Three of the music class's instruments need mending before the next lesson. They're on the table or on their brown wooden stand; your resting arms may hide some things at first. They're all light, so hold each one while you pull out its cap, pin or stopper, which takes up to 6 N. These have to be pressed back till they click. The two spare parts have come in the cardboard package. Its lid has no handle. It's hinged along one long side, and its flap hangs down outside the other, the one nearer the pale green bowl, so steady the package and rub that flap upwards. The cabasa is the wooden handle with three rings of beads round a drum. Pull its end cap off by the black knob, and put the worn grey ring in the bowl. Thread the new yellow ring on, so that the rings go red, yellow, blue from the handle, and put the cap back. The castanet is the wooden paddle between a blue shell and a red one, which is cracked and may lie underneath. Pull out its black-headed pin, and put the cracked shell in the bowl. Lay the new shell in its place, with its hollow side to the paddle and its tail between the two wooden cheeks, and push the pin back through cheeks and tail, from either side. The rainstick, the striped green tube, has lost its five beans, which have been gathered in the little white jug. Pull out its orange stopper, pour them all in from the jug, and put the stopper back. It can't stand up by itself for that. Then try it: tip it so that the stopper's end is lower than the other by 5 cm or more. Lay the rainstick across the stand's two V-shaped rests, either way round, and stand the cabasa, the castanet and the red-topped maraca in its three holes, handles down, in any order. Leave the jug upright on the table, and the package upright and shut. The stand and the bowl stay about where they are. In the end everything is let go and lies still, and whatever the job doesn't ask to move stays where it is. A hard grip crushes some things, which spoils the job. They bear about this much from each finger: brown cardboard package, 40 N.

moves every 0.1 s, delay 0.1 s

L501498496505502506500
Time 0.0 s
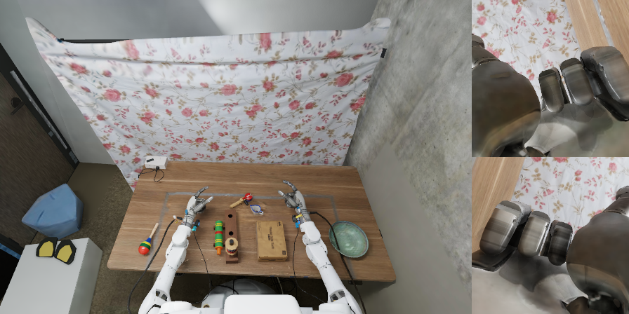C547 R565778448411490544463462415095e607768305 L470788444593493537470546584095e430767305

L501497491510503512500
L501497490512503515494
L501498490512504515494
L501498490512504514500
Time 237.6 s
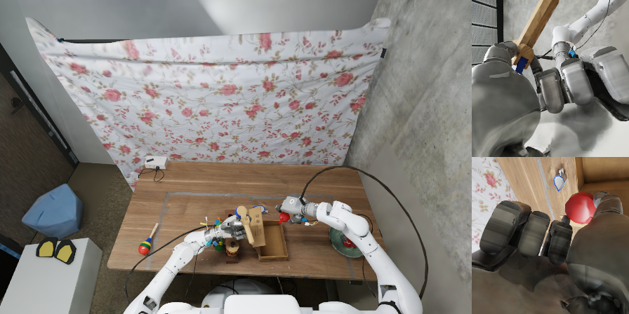C547 R561750394507597522560513421044e640731304 L513727373543428446590527535020e418761298

R493460499507489501490 L502497496497513501490
R488461497507487501490 L502497495497514500490
R488465498506488501490 L502498496497512500490
R485466498506488501490 L502498499499506500490
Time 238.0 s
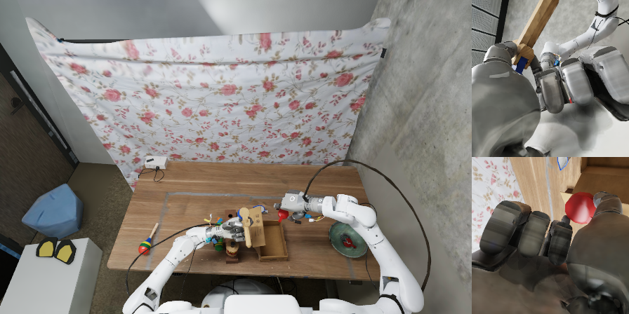C547 R557738391501596528573519434044e640726310 L513727370533425442594529517020e418759304

R480466497506487501490
R481469497505488501490
R478471497505488501490
R473471496506487502490
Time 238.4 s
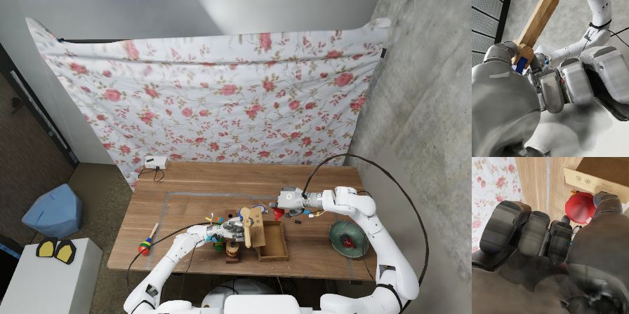C547 R550728388495595532583522449044e638722318 L514726370531425441595529514020e419759306

R473473495506488502490
R472475495505488502490
R469476495505487502490e488487526
R469477495505487502490e488485525
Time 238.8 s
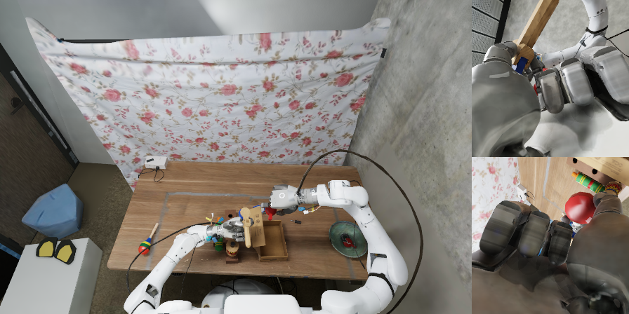C547 R540721386487593535590525465044e633721328 L514726370531425441595529513020e419759306

R469479494506488501490
R469480494505488501490
R472483494504490501490
R477484497504492502490
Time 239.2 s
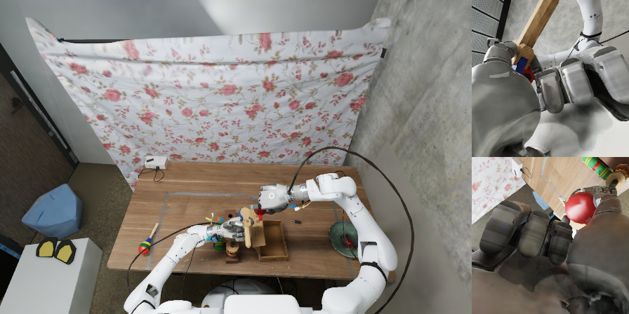C547 R528715383480591536594528482044e627717337 L514726370531425441595529513020e419759306

R487489498503495501490e496490508
R489493499502497501490e498491505
R490496500502497501490
R488496499502496501490
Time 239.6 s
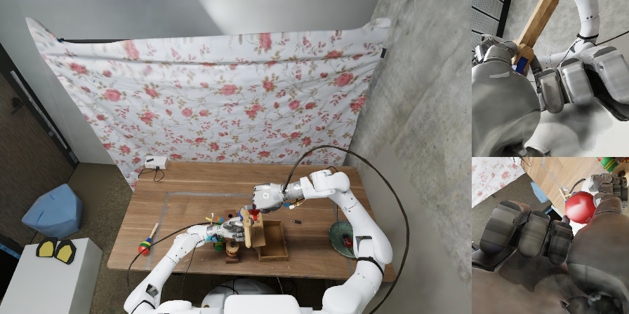C547 R523713382477590537595529489044e624715341 L514726370531425441595529513020e419759306

R489496499502497501490
R490495499502498501490
R491495499502498501490
R490495499502497501490
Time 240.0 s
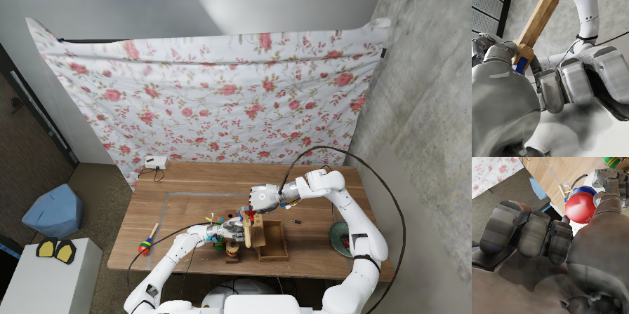C547 R519714381475590537595529493044e621716344 L514726370531425441595529513020e419759306

R490495499502497501490
R493495499
R497494500
R499494501
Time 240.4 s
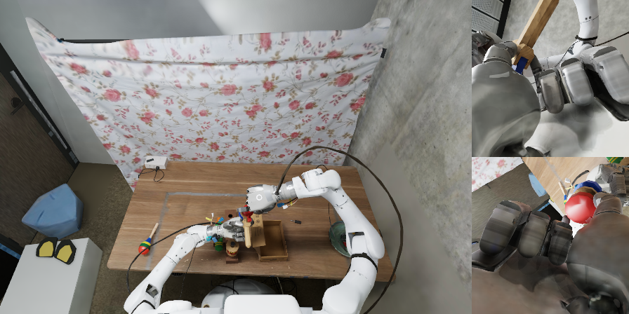C547 R517714381474589537596529496044e619716345 L514726370531425441595529513020e419759306

R498494500
R498495500
R498495500
R499496500
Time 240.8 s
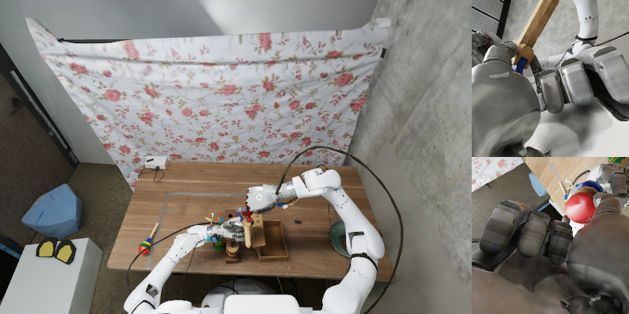C547 R517714381474589537596529496044e619716345 L514726370531425441595529513020e419759306

R499497500
R500498500
hold
hold
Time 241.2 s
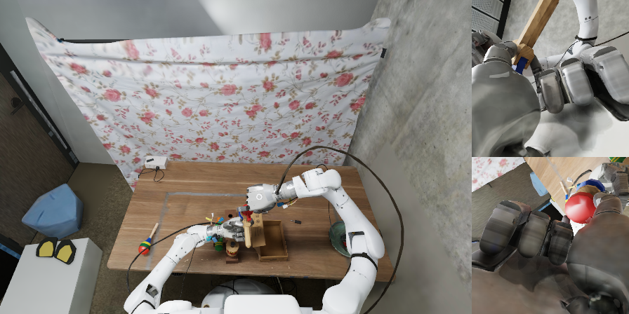C547 R517713381474589538595530497044e619717345 L514726370531425441595529513020e419759306

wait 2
R500501500499500507490
R500503500498499514490
R502508501497499516490
R503509501496500516490
R502508500496500517490
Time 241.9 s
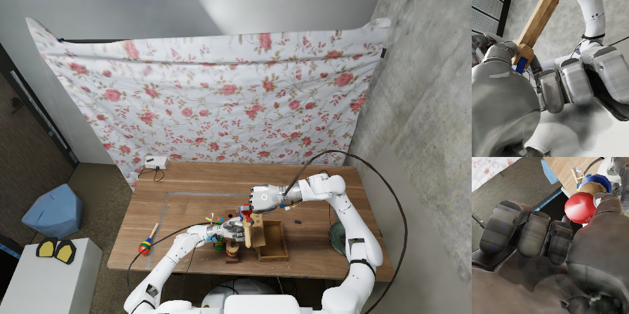C547 R516713381458583536589546498044e620726341 L514726370531425441595529513020e419759306

R502509500496500517490
R501509501497500511490
R500509501498499506490
R500506501
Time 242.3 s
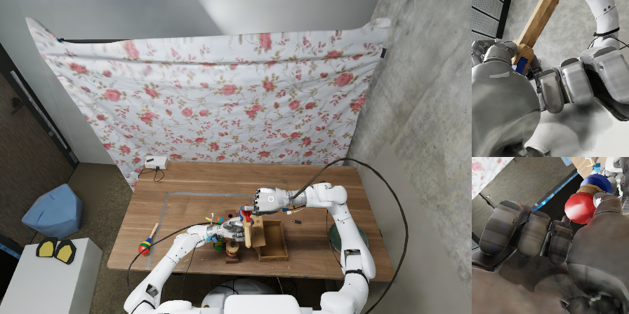C547 R517715381443575534579561496044e618738336 L514726370531425441595529513020e419759306

R501505501e504500497
R502503501500502493490e513482501
R503504501500504485490
R501503500502504481490
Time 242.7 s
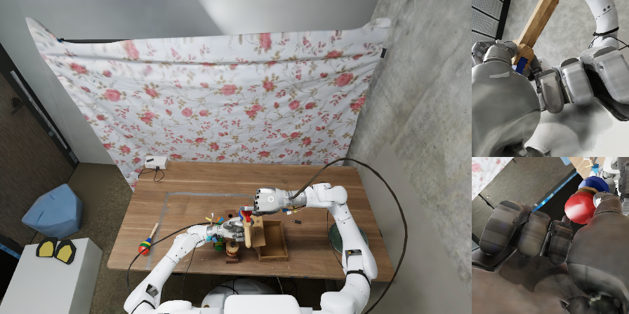C547 R517716382446578533581558495044e619736336 L514726370531425441595529514020e419759306

R498503500502504480490
R497504500502503481490
R496503501503503483490
R497502501502502491490
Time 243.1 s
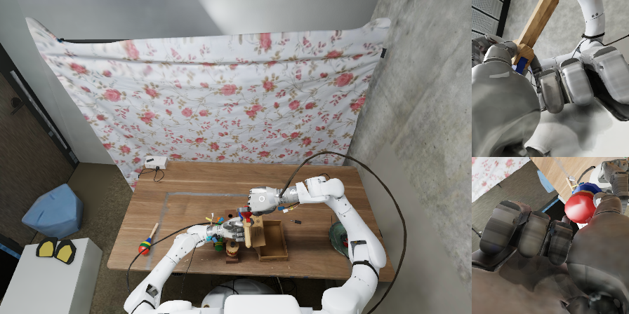C547 R516718382469588537593536491044e622723340 L514726370531425441595529513020e419759306

R498500499501500497490
hold
hold
hold
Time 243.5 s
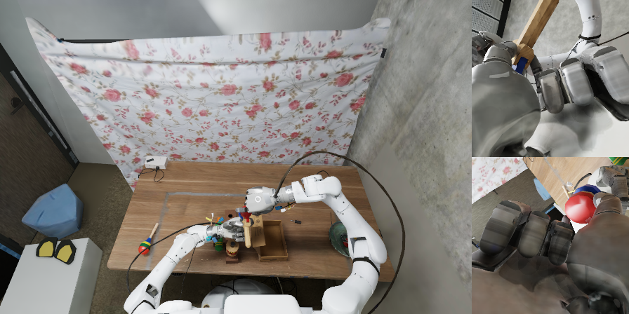C547 R516718382474589539594532490044e621719342 L514726370531425441595529513020e419759306

hold
R500501500500500500520
R500501500500500500520
R500500500500500500517
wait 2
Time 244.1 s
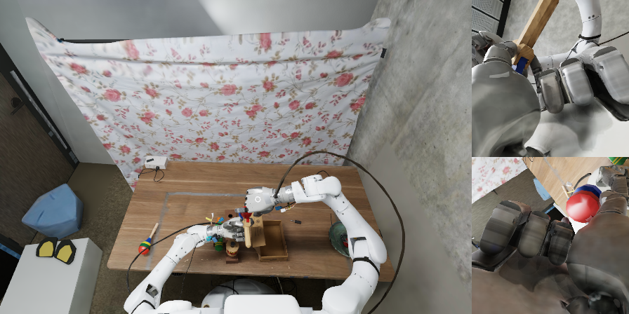C547 R516718382474589539594531491057e622719342 L514726370531425441595529513020e419759306

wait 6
R504488498
R508475495
R519475501499504501500
R527482507497508502500
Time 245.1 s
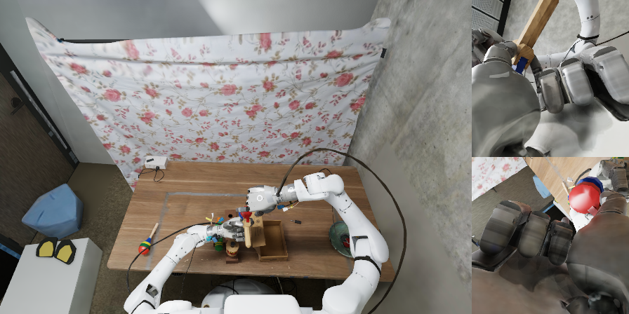C547 R518712380473589537594532491057e623717342 L514726370531425441595529513020e419759306

R533497513495512503496
R535507516493513504500
R530511512493511504500
R529514512494511504500
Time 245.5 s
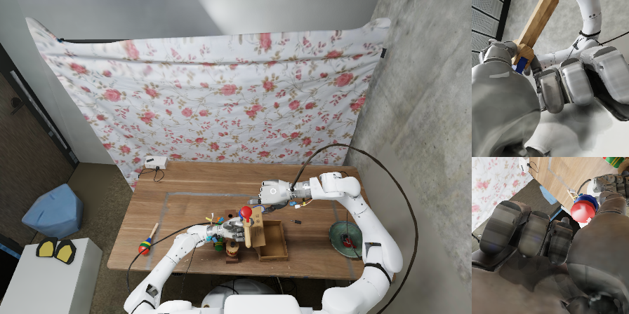C547 R529711384474590535590535475056e631716333 L514726370531425441595529513020e419759306

R530518512493512505500
R529520512493511504500
R529522511493511503500
R529523512493512504500
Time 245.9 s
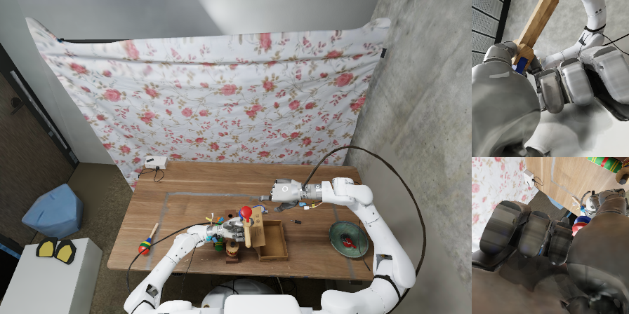C547 R540716389473591531583538459056e637718323 L514726370531425441595529513020e419759306

R529525512493512504500
R529527512493511504492e506513476
R529528512493511504492e503518479
R527528511493511504500
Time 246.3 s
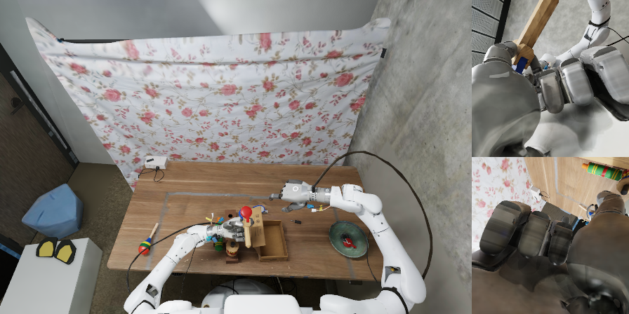C547 R550725394472592527573539444049e641721312 L514726370531425441595529513020e419759306

R525528510493511505500
R525529511492511504500
R526531511492511504500e497522485
R525530511493511504500e495526486
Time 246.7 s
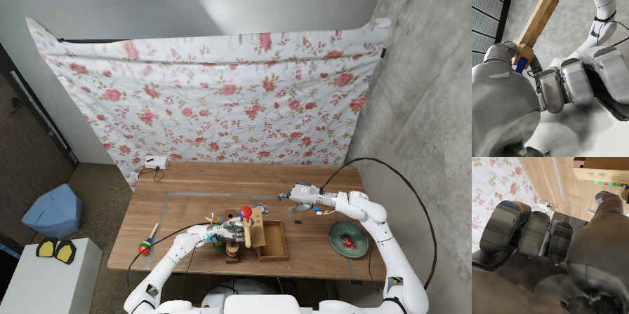C547 R560735399471593523562537431047e641726305 L514726370531425441595529513020e419759306

R522529511493512506500
R522529511493511505500
R521530510493511505494
R521531511493511505494
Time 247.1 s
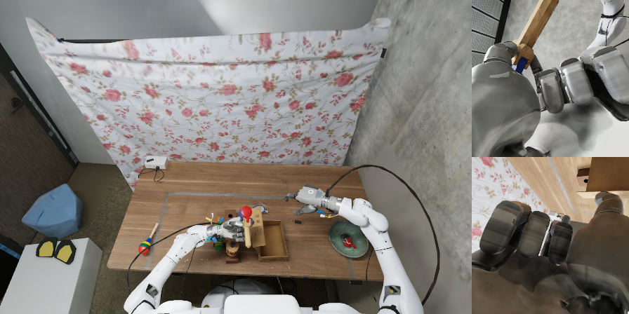C547 R569746403468593519548534419045e640734300 L514726370531425441595529513020e419759306

R520532510494511505500
R512520506496507503500
R511521505496506503500
R514525509495508503500
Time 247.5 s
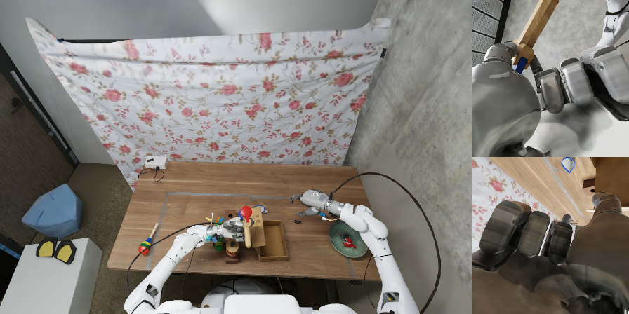C547 R575756407465592517536530412041e638739296 L514726370531425441595529513020e419759306

R518534511493511504500
R510522506496506503500
R509523505496506503495
R512527508495508504495
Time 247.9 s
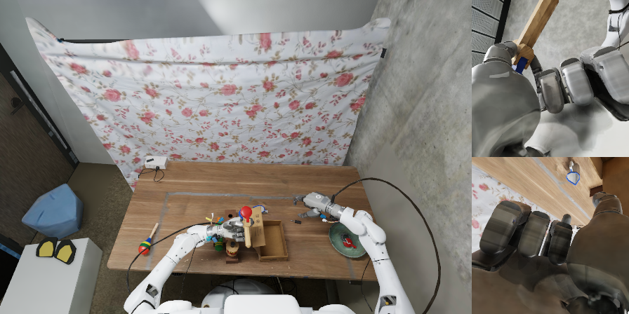C547 R580765411463592515525525406039e637742294 L514726370531425441595529513020e419759306

R515536509493510504500
R509524506496506503500
R508523506496506503500
R510528508496508503500
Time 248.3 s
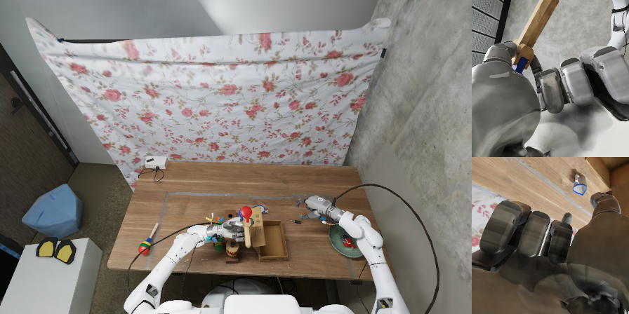C547 R585776414460591513514520403035e635746293 L514726370531425441595529513020e419759306

R513536510494509504500
R507524505496506503500
R507523507496506502500
R508526509496507503500
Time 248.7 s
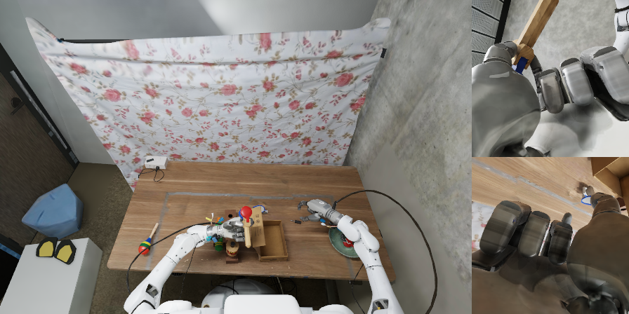C547 R589787417458590512503514401035e633749293 L514726370531425441595529513020e419759306

R511535510495509504500
R507522506497506503500
R507522506496506503500
R509527510496508503500
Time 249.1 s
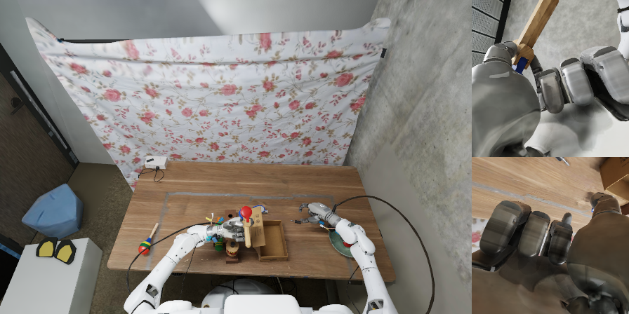C547 R592797420455589511493509401035e630753294 L514726370531425441595529513020e419759306

R510533510495508503500
R505522506497505503500
R505517507498505502500
R505516507498505502500
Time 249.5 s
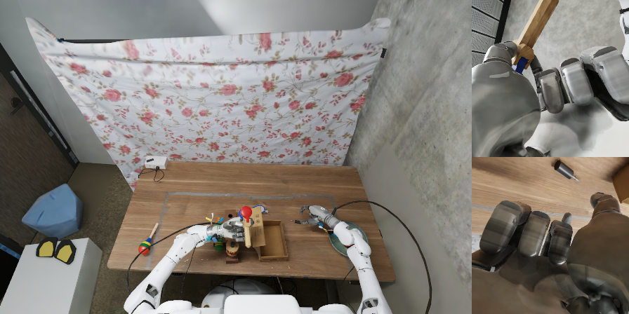C547 R596807422453588510483503401035e627756296 L514726370531425441595529513020e419759306

R505516505497504502500
R504513505498503501500
R503509505499503501500
R502508504499503501500
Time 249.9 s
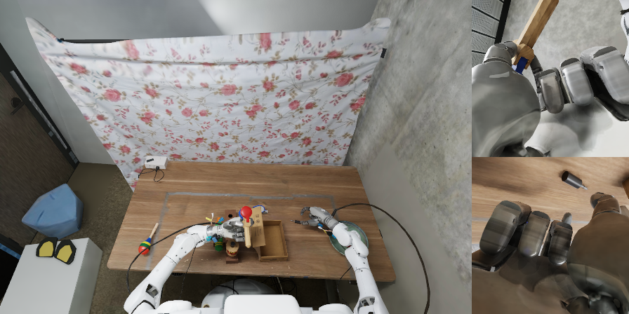C547 R597813424452587510478499402035e625757297 L514726370531425441595529513020e419759306

R502507503
R502506503499502501500
R502506503
R502506503499502501500
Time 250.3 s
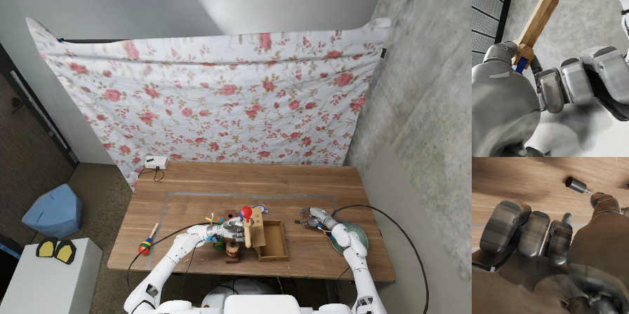C547 R598816425451587510475497403035e624758298 L514726370531425441595529513020e419759306

R501504503
R500501502
hold
hold
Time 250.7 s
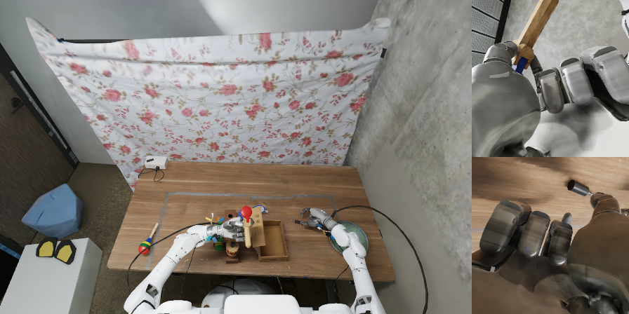C547 R598818425451586510474496404035e623759299 L514726370531425441595529513020e419759306

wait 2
R499508503
R497515504
R496517503
R496512503
R497509502
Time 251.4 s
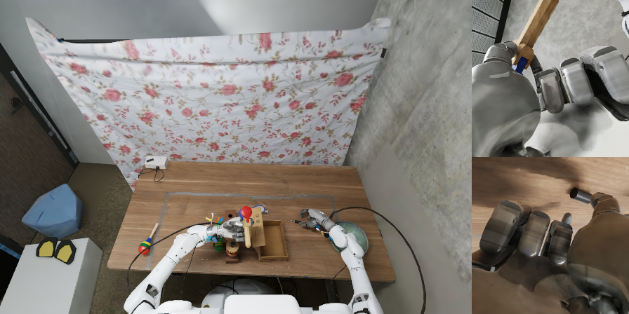C547 R598823426451586510474497404035e622759301 L514726370531425441595529513020e419759306

R497507501
R497507501
R497507501
R497507501
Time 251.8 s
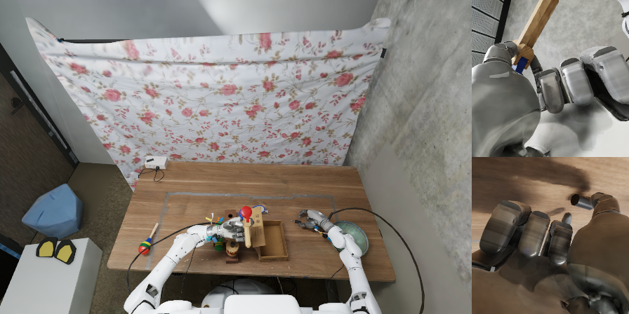C547 R597826427451586510474497404035e620760303 L514726370531425441595529513020e419759306

R498505500
R498503500
R498502500
R499502500500500500466
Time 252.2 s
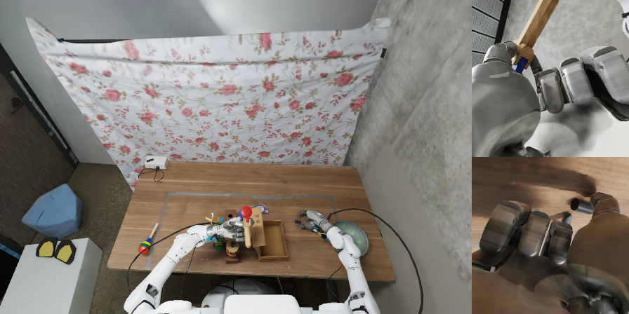C547 R596828427451586511474497404035e620760304 L514726370531425441595529513020e419759306

R499502500500499500466
R499501499500499500492
R500501499500500500493
R500501499499500500493
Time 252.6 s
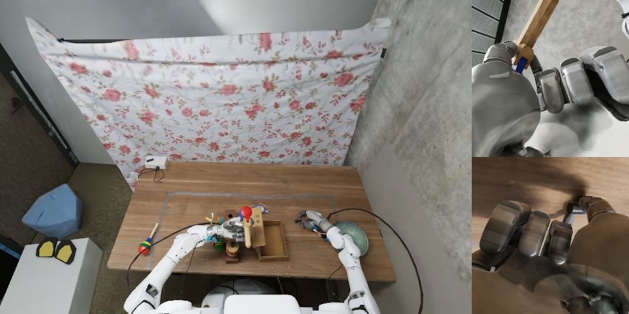C547 R596828427451586511474497403010e619760304 L514726370531425441595529513020e419759306

hold
hold
hold
hold
